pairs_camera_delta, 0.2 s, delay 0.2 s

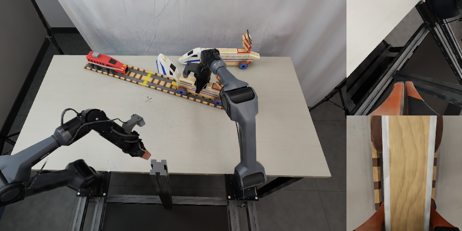R 131 -145 1034, -6 39 92, 36 -85 39, 31. L -92 135 725, 63 57 53, 52 20 -83, 2. Camera 903, -2 -50 -86

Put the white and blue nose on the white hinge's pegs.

R: position x=-1 y=-1 z=+6 rotation rx=-2.6 ry=-1.3 rz=+0.1 grip=-14 | L: grip=-1
